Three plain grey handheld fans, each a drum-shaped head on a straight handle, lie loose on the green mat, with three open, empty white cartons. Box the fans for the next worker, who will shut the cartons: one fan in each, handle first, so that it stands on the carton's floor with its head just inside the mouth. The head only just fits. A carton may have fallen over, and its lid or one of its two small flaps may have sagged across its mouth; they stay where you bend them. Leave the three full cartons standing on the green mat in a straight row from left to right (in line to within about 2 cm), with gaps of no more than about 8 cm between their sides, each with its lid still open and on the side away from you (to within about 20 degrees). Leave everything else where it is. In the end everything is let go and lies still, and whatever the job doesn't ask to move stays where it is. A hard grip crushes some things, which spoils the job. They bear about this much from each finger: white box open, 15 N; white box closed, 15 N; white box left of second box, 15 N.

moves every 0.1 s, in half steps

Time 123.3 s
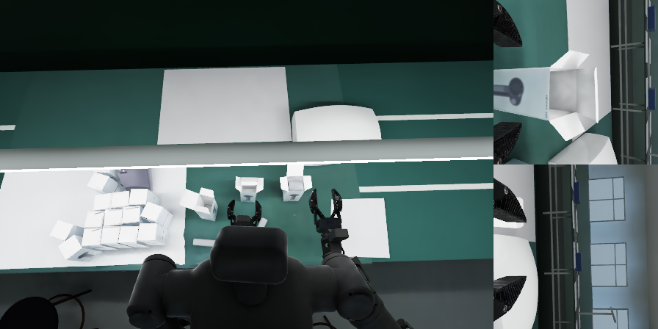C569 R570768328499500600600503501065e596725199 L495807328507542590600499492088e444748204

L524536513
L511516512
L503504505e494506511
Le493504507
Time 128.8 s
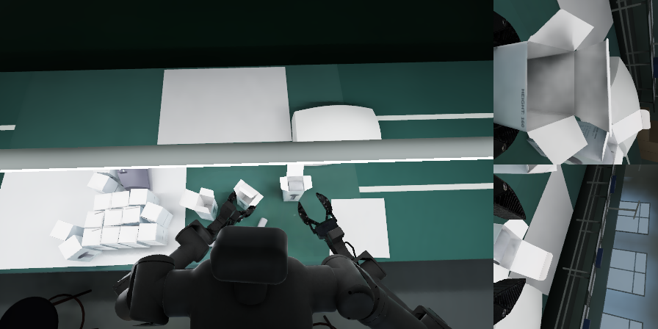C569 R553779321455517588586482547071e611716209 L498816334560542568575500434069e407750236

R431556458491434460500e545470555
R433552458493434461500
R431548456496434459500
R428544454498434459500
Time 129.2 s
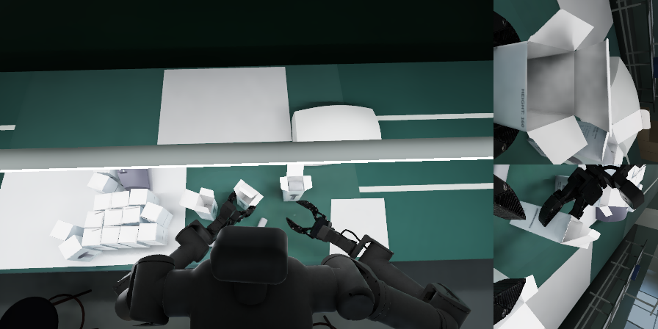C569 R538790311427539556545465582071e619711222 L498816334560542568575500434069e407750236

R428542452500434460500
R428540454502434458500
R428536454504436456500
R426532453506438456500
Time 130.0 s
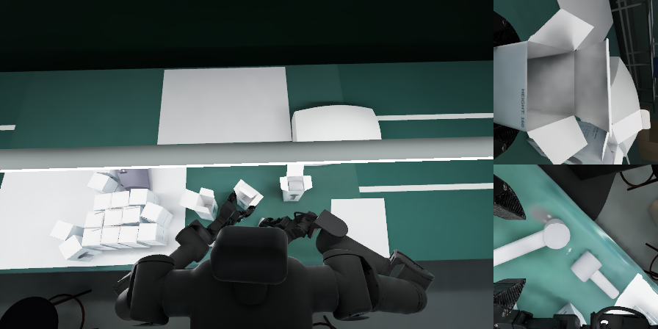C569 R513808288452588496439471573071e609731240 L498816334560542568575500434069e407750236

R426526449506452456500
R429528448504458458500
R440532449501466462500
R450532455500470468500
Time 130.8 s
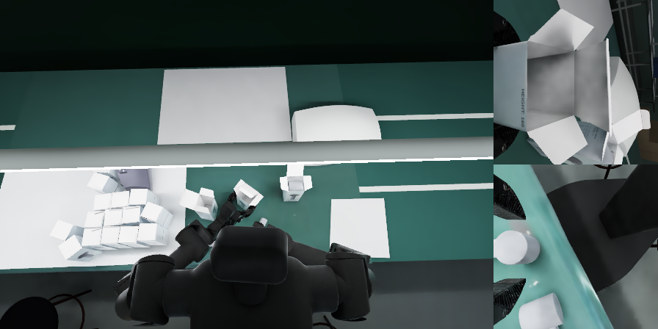C569 R498820275494599489411500545071e581752250 L498816334560542568575500434069e407750236

hold
hold
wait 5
R502520500
R502540502
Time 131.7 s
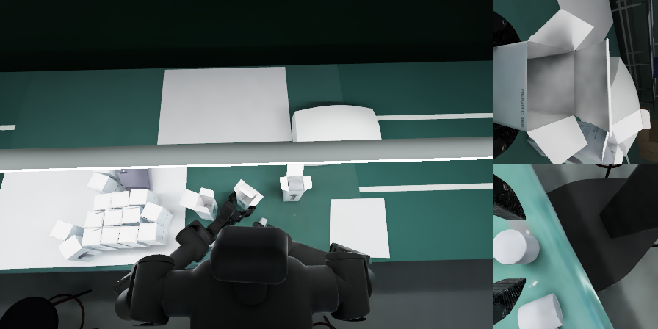C569 R498822275494599489411500545071e580752250 L498816334560542568575500434069e407750236

R504556499
R503560496
R501556492
R499548494
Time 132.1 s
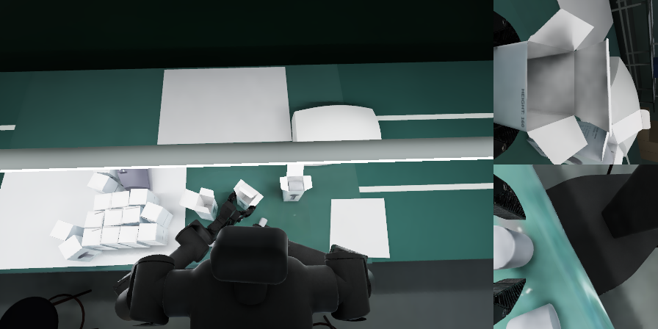C569 R498833275495599489411500545071e579752250 L498816334560542568575500434069e407750236

R499538494
R501532496
R501518496
R500506498
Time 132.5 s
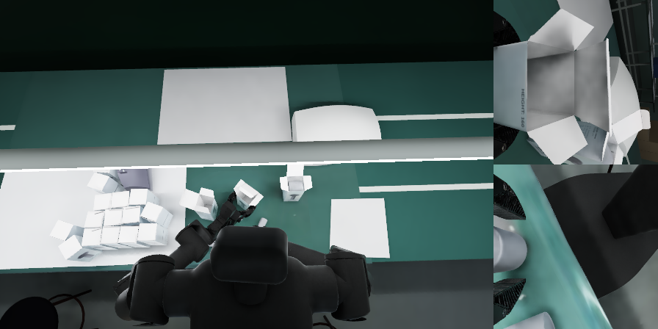C569 R498838275495599489411501545071e578753249 L498816334560542568575500434069e407750236

hold
hold
R500500500500502500466
R500500500500502500466
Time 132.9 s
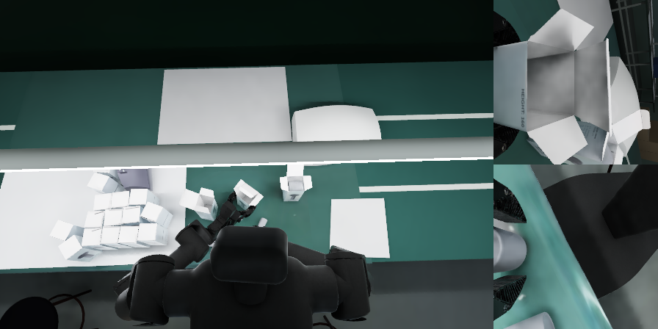C569 R498839275495599489411501545057e578753249 L498816334560542568575500434069e407750236

R498498500500500500474
R500498500500500500488
R500498500500500500488
R500500502500500500488
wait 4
R500474502500504502490
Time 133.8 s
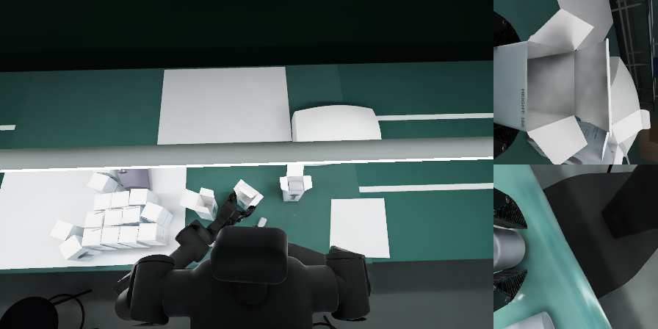C569 R498838275495599489411501545050e578753249 L498816334560542568575500434069e407750236

R498448502497506506490
R493418505489516521490
R493400509484526530490
R495392523482536540490
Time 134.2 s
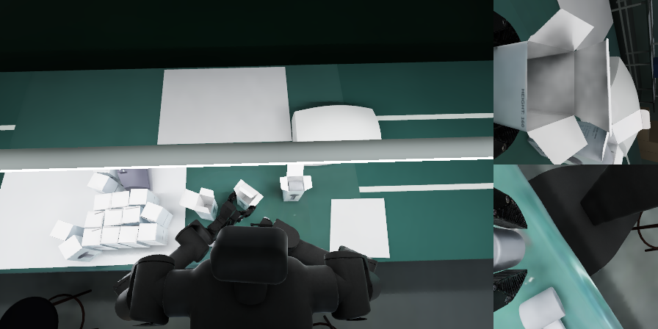C569 R496820275476595481419491558050e586749246 L498816334560542568575500434069e407750236

R492390527481542548490
R501394535483548548490
R499398534485550550490
R503402535487550549490
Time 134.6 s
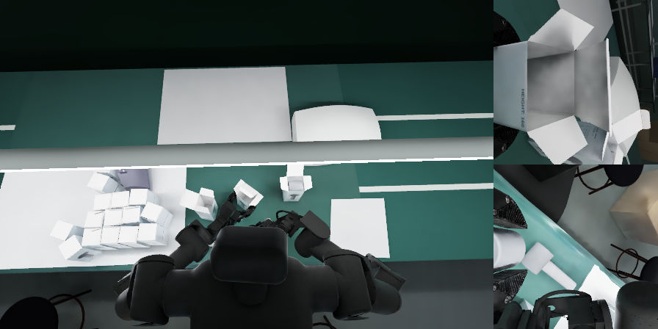C569 R493797282436575485451475583050e598741235 L498816334560542568575500434069e407750236

R505404537487552549490
R505406539489552549490
R506408541489552547490e517456420
R506408543492552545490
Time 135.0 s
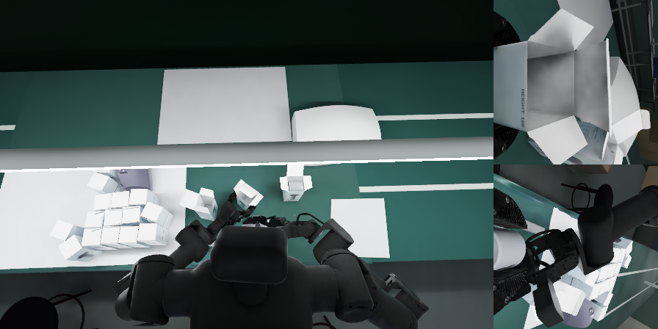C569 R493776292412546510496471596050e603733219 L498816334560542568575500434069e407750236

R506406545492554545490
R503404549492554545490
R505404553492552543490
R504406555494548542490
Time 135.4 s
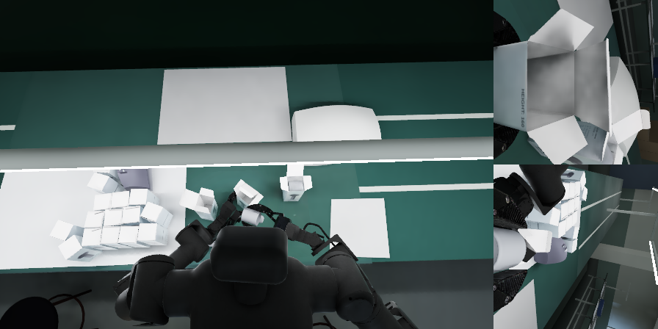C569 R494756303412518544541482590050e595731204 L498816334560542568575500434069e407750236

R504410557494544540490
R501426553493534533490
R498440546494526527490
R499466538498518518490
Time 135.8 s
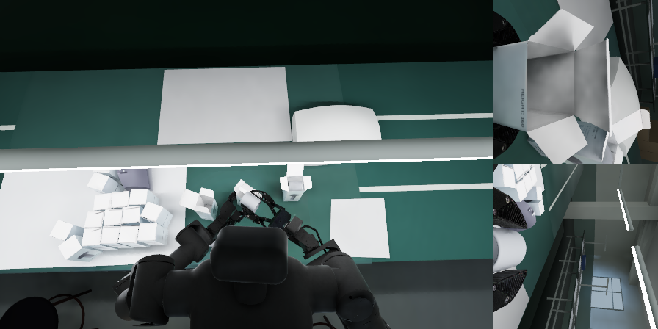C569 R494743314423502563563497578050e583734197 L498816334560542568575500434068e407750236

R498486528500510512490
R498498516499504506490
R497498504
hold
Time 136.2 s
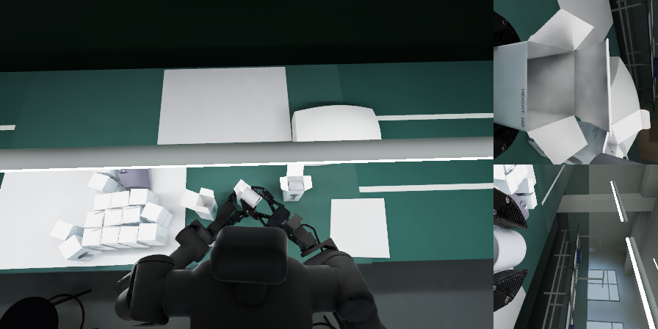C569 R494742317424500565565499576050e580736198 L498816334560542568575500434068e407750236

R498496500
R498496500
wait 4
R491508507
R482516514
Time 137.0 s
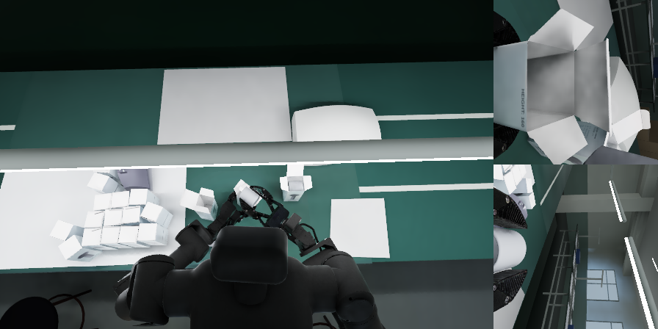C569 R493743318424500565565500576050e579737199 L498816334560542568575500434068e407750236

R468526524500502500490
R459530531
R470522538
R485510546e499532552
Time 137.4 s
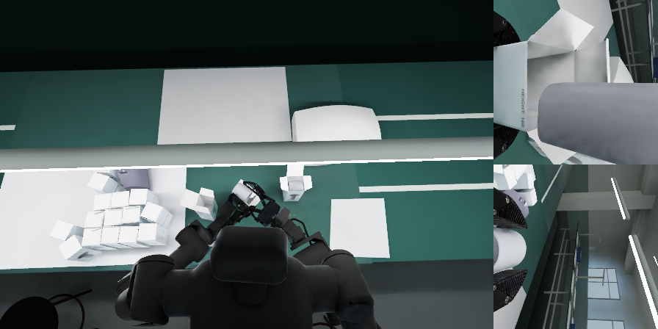C569 R487747325425500566566500575050e575744205 L498816334560542568575500434068e407750236

R510488548e517522549
R526476544
R540482548
R545496551
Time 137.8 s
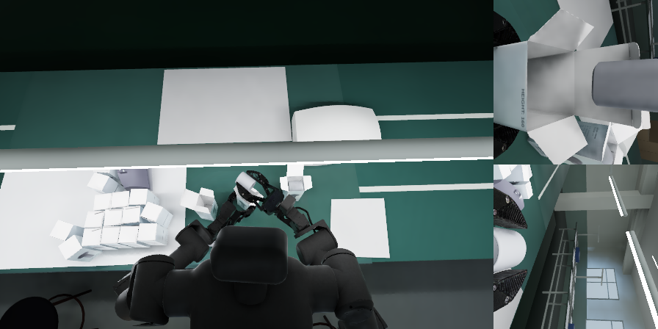C569 R492744334425499566566501575050e577747214 L498816334560542568575500434068e407750236

R545510553
R545516553
R540520546
R535522539e514504528
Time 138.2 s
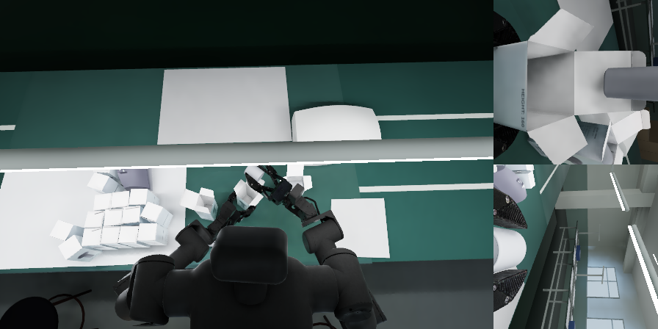C569 R500747343425499566566500575050e579749220 L498816334560542568575500434068e407750236

R524520528e513502522
R518516519
R502510498
R490510484
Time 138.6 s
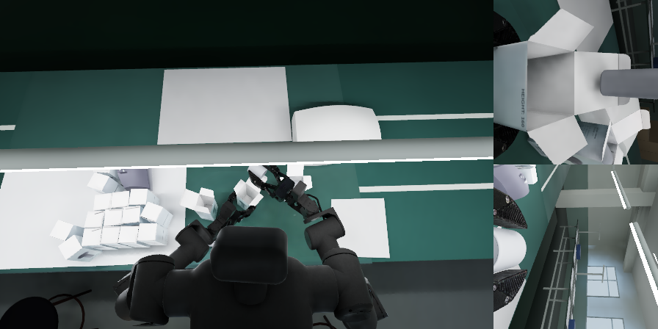C569 R502750345425499566566499575050e580749221 L498816334560542568575500434068e407750236

R476514470
R467516461
R467514461
R471514464
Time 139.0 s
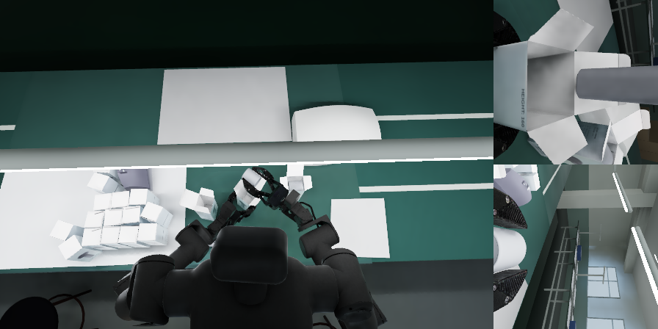C569 R496753338425499566566499575050e578748217 L498816334560542568575500434068e407750236

R481508475
R486506482e509494493
R495502491e510496499
R497502495
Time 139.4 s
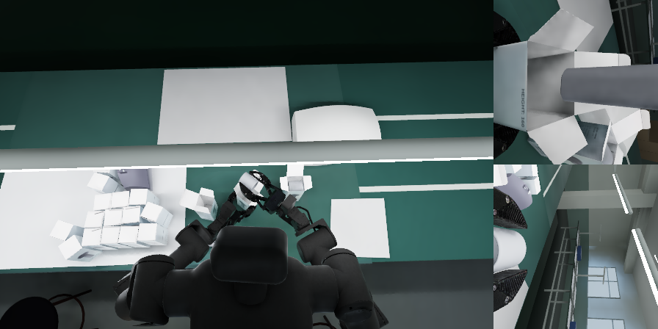C569 R493754335425499566566500575050e579747215 L498816334560542568575500434068e407750236

hold
hold
R500528500500502502490
R500554500
R498586500494500501490
